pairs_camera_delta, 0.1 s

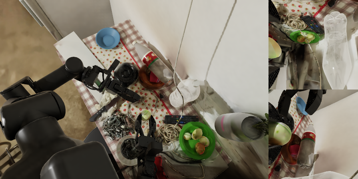R 55 134 839, 4 -81 58, 95 21 23, 45. L 12 53 852, 85 48 21, 30 -13 -95, 88. Camera 1063, 0 -27 -96

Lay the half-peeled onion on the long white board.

R: position x=-4 y=-2 z=+1 rotation rx=+0.1 ry=-0.5 rz=+0.5 grip=-45 | L: position x=-3 y=+14 z=-1 rotation rx=-11.4 ry=+0.0 rz=+2.7 grip=+1
